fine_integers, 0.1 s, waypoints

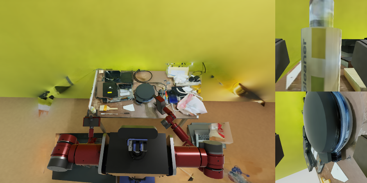R 541 -151 132, 77 45 -45, -41 -19 -89, 78. L 447 436 57, 94 2 33, 2 -100 0, 68. Camera -125 0 1342, 53 1 -85, 2 -100 0
54055,-15087,13165,-17979,10762,-6222,7800,44657,43587,5684,-18057,-218,-25558,6768

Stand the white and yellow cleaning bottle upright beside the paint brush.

54032,-15130,13214,-17989,10768,-6212,7794,42658,43543,5684,-17976,-185,-25568,6793
